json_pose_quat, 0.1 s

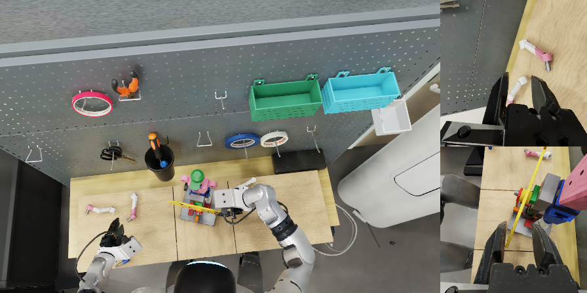R 266 5 235, -14 70 -70, 98 18 -2, 31. L 209 322 135, 86 -2 -51, -50 -25 -83, 30. Camera 75 -10 1257, 36 2 -93, 8 -100 1
{"right": {"position": [0.266, 0.005, 0.235], "rotation": [0.301, -0.592, -0.708, -0.241], "gripper": 0.031}, "left": {"position": [0.209, 0.322, 0.135], "rotation": [0.299, -0.683, 0.536, -0.396], "gripper": 0.030}}

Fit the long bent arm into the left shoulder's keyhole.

{"right": {"rotation": [0.301, -0.592, -0.708, -0.240], "gripper": 0.030}, "left": {"position": [0.226, 0.395, 0.109], "rotation": [0.340, -0.741, 0.532, -0.229], "gripper": 0.029}}
